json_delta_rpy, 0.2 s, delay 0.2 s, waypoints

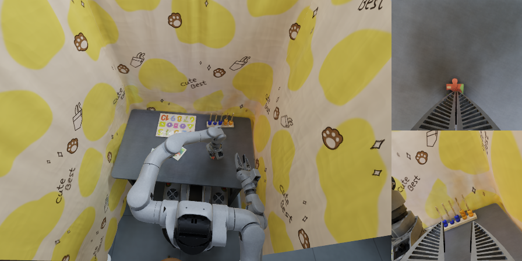R 426 -262 212, 97 16 -17, 7 -91 -41, 47. L 517 -94 16, 8 4 -100, -44 90 0, 0. Camera -159 3 1384, 54 2 -84, 8 -100 2

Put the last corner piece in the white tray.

{"right": {"position": {"x": -0.3, "y": -0.3, "z": -0.5}, "rotation": {"roll": 0.4, "pitch": 0.1, "yaw": 0.2}}, "left": {"position": {"x": -12.7, "y": 11.4, "z": 0.2}, "rotation": {"roll": -0.1, "pitch": 0.1, "yaw": 1.4}}}
